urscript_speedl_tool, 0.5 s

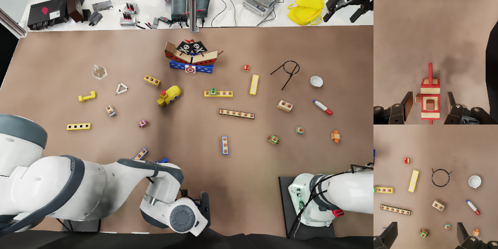R 494 495 530, -6 100 -5, 100 6 1, 87. L -42 898 -88, -2 100 -1, 4 -1 -100, 56. Camera 946, -4 95 32, 100 4 0

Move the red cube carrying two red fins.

speedl(in_tool([0.000, 0.000, 0.000, 0.00, 0.00, 0.00]), a=5) # right
rq_move(2) # right
speedl(in_tool([0.002, -0.001, 0.029, 0.00, 0.00, 0.00]), a=5) # left
rq_move(92) # left
